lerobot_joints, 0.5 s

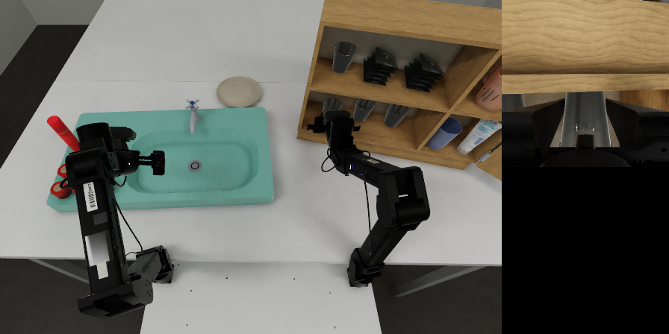R joints 10 100 56 28 14 2, 507 -242 97, 97 -4 -25, 4 100 0, 52. L joints 20 60 77 -73 21 17, 236 315 203, 62 -17 -77, 13 98 -12, 87. Camera -193 29 837, 54 1 -84, 1 -100 0
{"right_j1.pos": 9.8, "right_j2.pos": 99.6, "right_j3.pos": 56.2, "right_j4.pos": 28.2, "right_j5.pos": 13.5, "right_j6.pos": 2.4, "right_grip.pos": 59, "left_j1.pos": 20.2, "left_j2.pos": 60.2, "left_j3.pos": 77.4, "left_j4.pos": -73.4, "left_j5.pos": 20.9, "left_j6.pos": 17.1, "left_grip.pos": 99}

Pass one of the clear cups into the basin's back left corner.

{"right_j1.pos": 16.9, "right_j2.pos": 74.7, "right_j3.pos": 34.5, "right_j4.pos": 26.1, "right_j5.pos": 18.0, "right_j6.pos": 3.7, "right_grip.pos": 46, "left_j1.pos": 0.5, "left_j2.pos": 68.1, "left_j3.pos": 84.7, "left_j4.pos": -72.3, "left_j5.pos": 34.3, "left_j6.pos": 28.9, "left_grip.pos": 100}
